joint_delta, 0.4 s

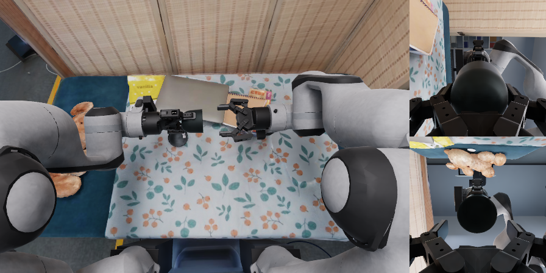R joints -5 19 -3 -133 81 84 -17, 459 -53 236, -5 100 0, -100 -5 0, 85. L joints 22 16 -18 -138 -85 93 18, 455 36 236, 4 -100 0, 0 0 100, 71. Camera 144 -13 896, 36 1 -93, 0 -100 -2

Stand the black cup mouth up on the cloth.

R527496527490544534497501 L500500500500500500500460
